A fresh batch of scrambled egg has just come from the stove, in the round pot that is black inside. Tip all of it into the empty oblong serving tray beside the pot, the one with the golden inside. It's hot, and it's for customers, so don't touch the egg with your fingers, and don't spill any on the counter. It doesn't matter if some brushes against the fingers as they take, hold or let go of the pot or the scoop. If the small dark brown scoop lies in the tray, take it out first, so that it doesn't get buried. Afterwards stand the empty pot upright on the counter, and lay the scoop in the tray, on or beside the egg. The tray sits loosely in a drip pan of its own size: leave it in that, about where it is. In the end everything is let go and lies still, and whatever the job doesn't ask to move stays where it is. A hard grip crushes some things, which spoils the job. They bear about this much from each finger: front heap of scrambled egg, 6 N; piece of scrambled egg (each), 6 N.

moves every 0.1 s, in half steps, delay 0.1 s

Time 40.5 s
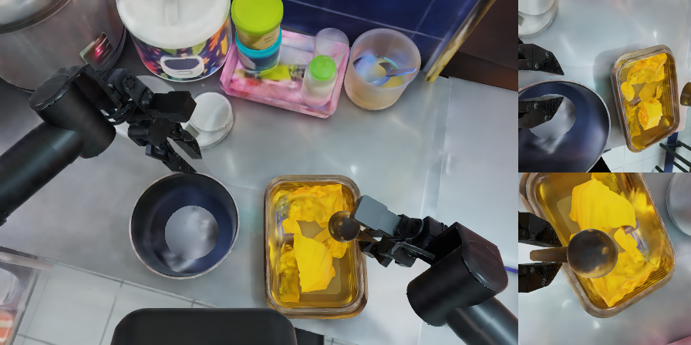C574 R557745283479596517549495587020e604665201 L466733323543586471467485407029e390665272

R500496503
hold
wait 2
R492500506502500496500
R481500511502500493500
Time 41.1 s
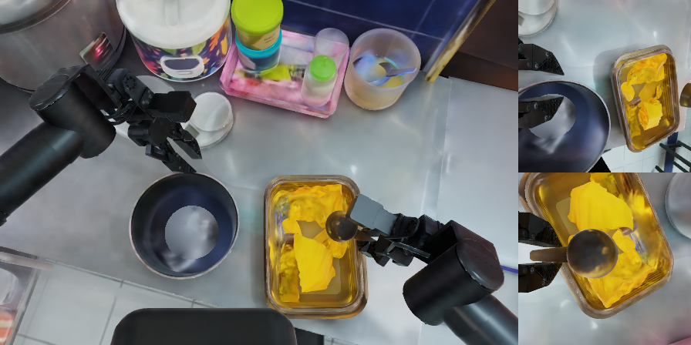C574 R556744283480597517548495588020e604665204 L466733323543586471467485407029e390665272

R469500516502498496500
R467498517502498496500
R479498512
R476500512503500495500
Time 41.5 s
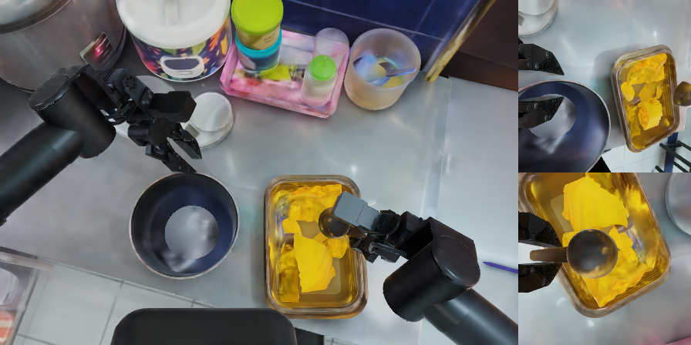C574 R552744285485597517548492588020e602668210 L466733323543586471467485407029e390665272

R476504512504502489500
R465504514504498489500
R466502518504498489500
R477500514502498493500
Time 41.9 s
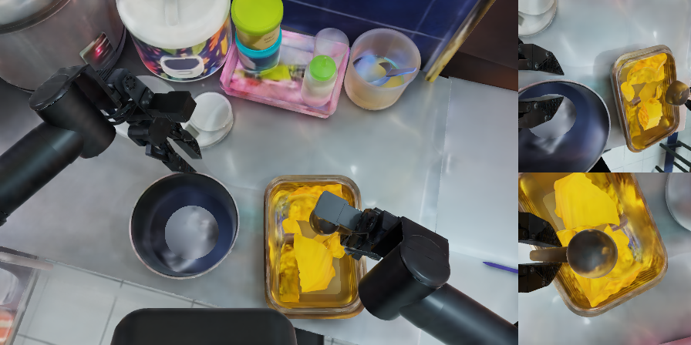C574 R548745287492598519548487587020e599672217 L466733323543586471467485407029e390665272

R479506512502500493500
R483512514504502489500
R470522504501500489500
R470528499500500487500e429564502
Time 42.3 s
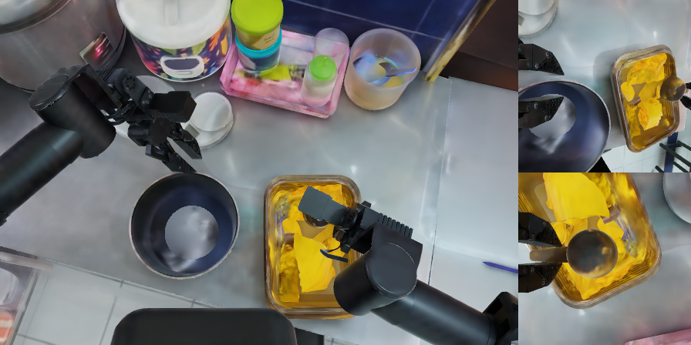C574 R545745292498597523547480586020e593677222 L466733323543586471467485407029e390665272

R474524493498500491500e448544499
R481526493496500493500
R493524501500500490500
R493524504502500490500e471522496
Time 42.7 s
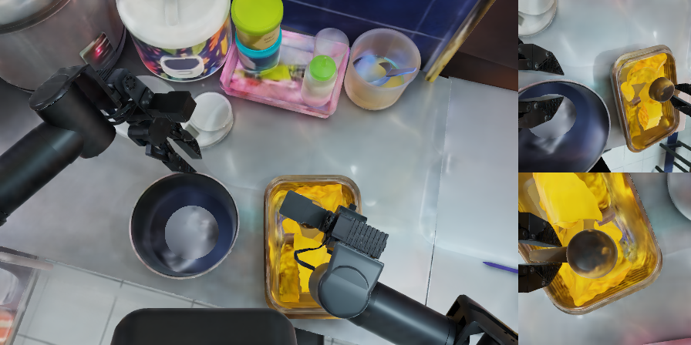C574 R541749291506597523546477586020e584685222 L466733323543586471467485407029e390665272

R493522501502500493500e469524487
R493522495499502493500
R496518498499502493500
R496512501e475518482
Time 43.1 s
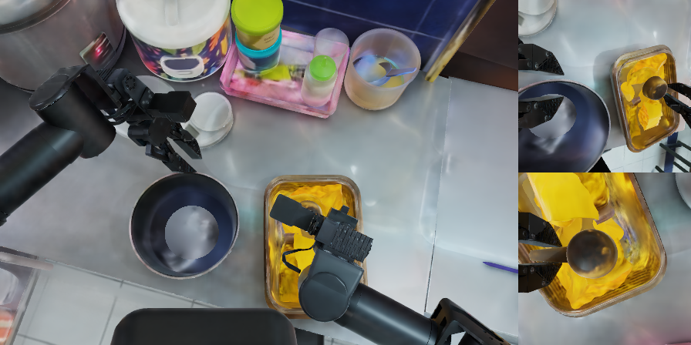C574 R541753292512596525545473585020e579689221 L466733323543586471467485407029e390665272

R498510501e475520466
R499518493
R499516496
R499512498
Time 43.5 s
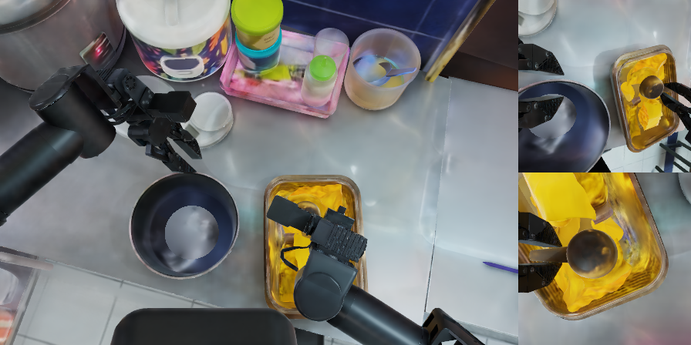C574 R540755292513596525544472585020e575691218 L466733323543586471467485407029e390665272

R500510500e474516469
R500508500e469518463
R499514493
R499512496
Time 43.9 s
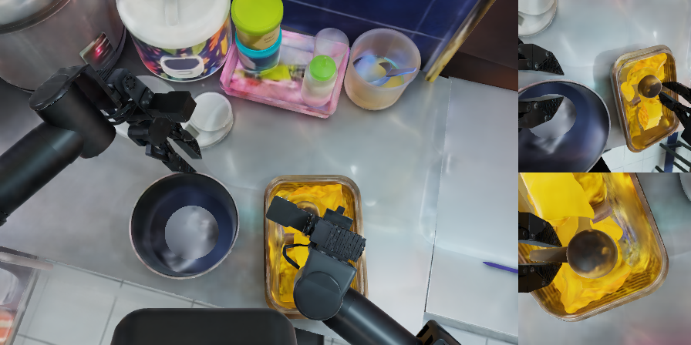C574 R540757292513596525544472585020e571694213 L466733323543586471467485407029e390665272

R500508500
R499508498e479510478
R500508500e475512474
R501512494
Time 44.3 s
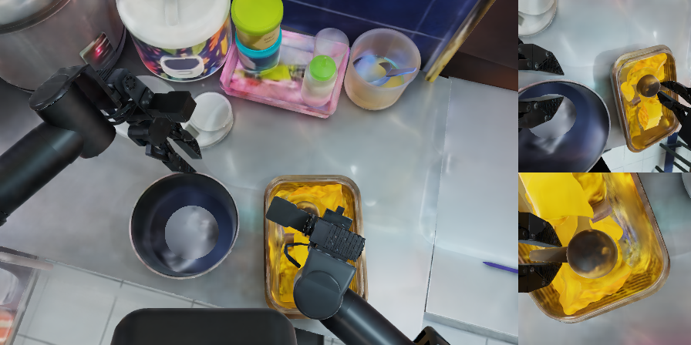C574 R540758293513596525544472585020e569695211 L466733323543586471467485407029e390665272

R502510499
R499510498
R499510498
R499508498e486506486
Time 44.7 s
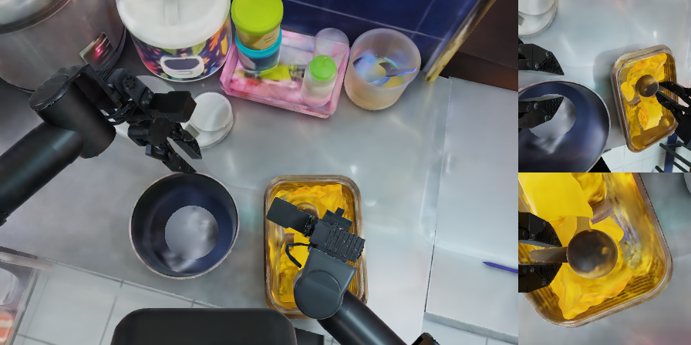C574 R540760292513596525544472585020e567696209 L466733323543586471467485407029e390665272

R499504498e486506486
R499504496
hold
hold
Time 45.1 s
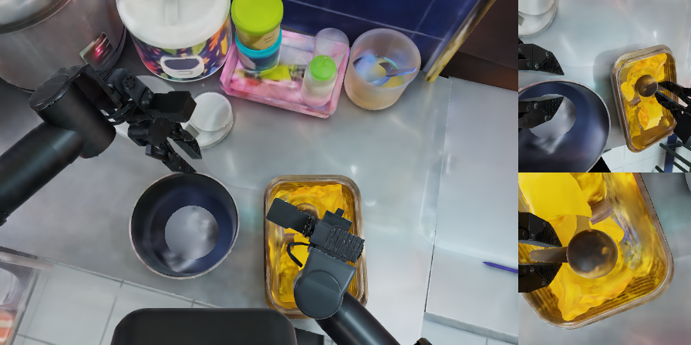C574 R540760292513596525544472585020e566696207 L466733323543586471467485407029e390665272

hold
R500500500500500500514
R500500500500500500509
R499500498500500500506
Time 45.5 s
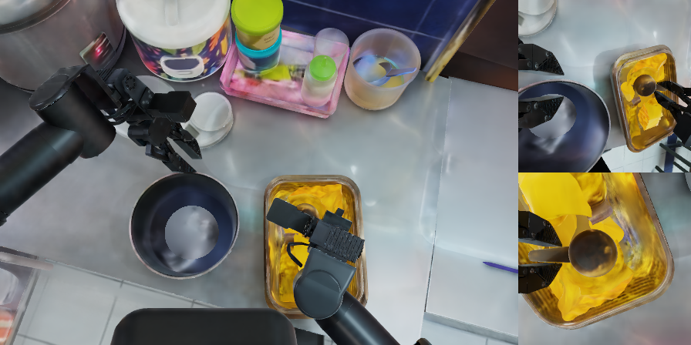C574 R540761292513596525544472585022e565696207 L466733323543586471467485407029e390665272

hold
hold
hold
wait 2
R499490498500500503500
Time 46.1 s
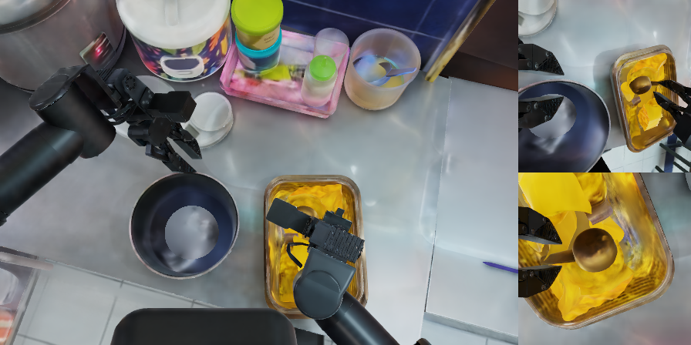C574 R540761292513596525544472585028e565696207 L466733323543586471467485407029e390665272

R499478496501498507500
R505470496502498506500
R507468496502500506500
R503470497502500506500
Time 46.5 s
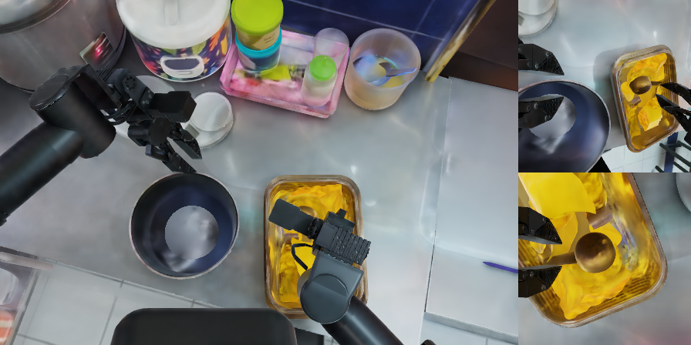C574 R539757291508597525544474586028e568695206 L466733323543586471467485407029e390665272

R509470498502500509500
R512470498502498512500
R516468500503498510500
R513468500503498510500
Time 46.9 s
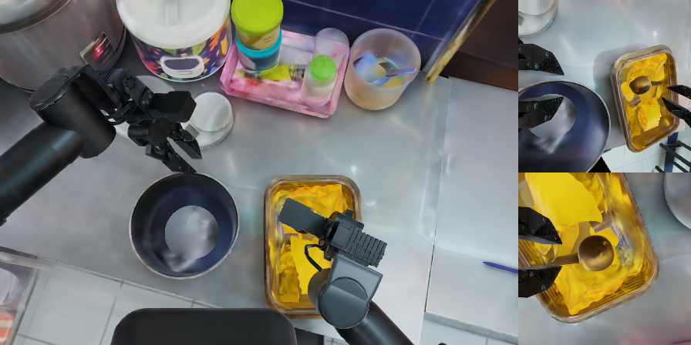C574 R540751290500597525545478586028e572694204 L466733323543586471467485407029e390665272

R513470500503500510500
R517470502503500510500
R518470500503498510500
R523470499502498509500
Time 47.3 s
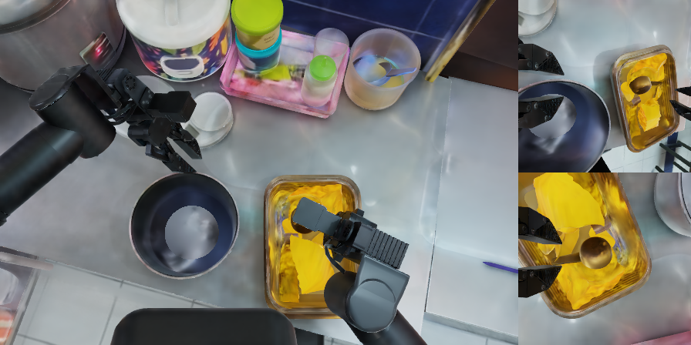C574 R541746289491596526546481587028e577691200 L466733323543586471467485407029e390665272

R522470498502500509500
R520472499503500510500
R522474498503498510500
R526474497503500510500e525478477
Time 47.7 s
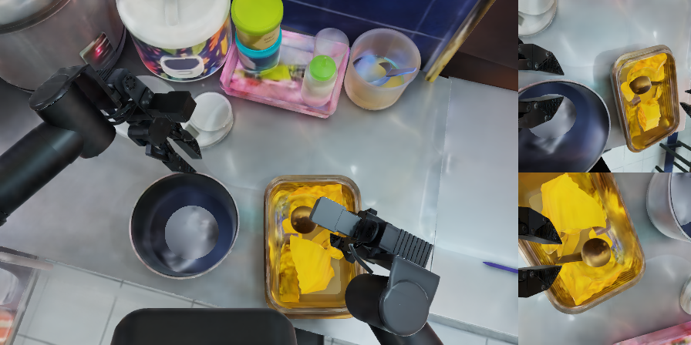C574 R543741288484595526546484587028e580689197 L466733323543586471467485407029e390665272

R529474497503500510500e521480475
R527476498502500509500
R521486501
R510494502
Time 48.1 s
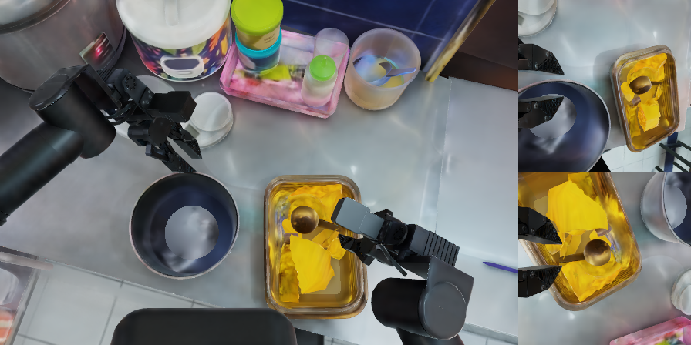C574 R546736287475593527546487588028e583685191 L466733323543586471467485407029e390665272

hold
hold
hold
hold
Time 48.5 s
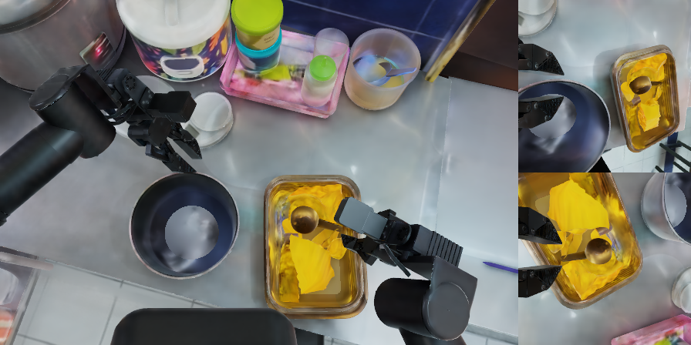C574 R548736287475593527547487587028e583685191 L466733323543586471467485407029e390665272

hold
hold
hold
hold
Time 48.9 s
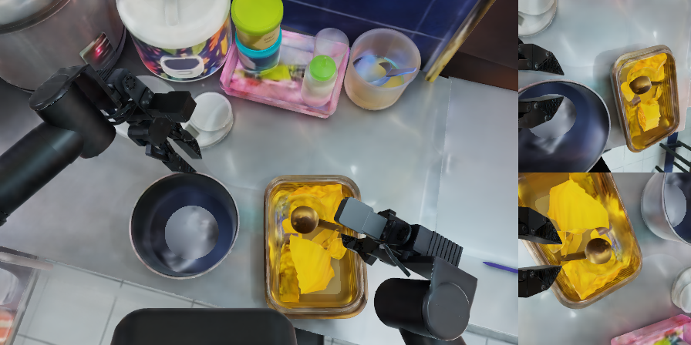C574 R548736287475593527547487587028e583685191 L466733323543586471467485407029e390665272

hold
hold
hold
hold
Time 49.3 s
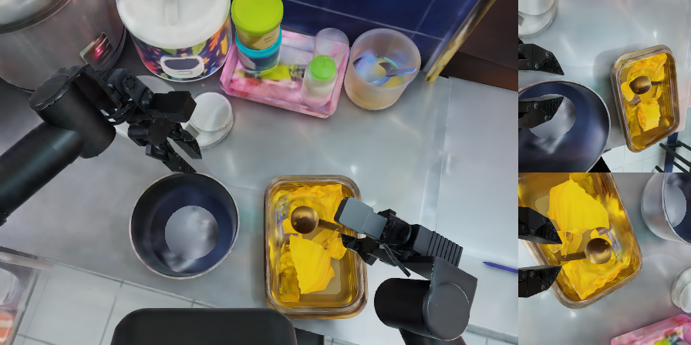C574 R548736287475593527547487587028e583685191 L466733323543586471467485407029e390665272

done
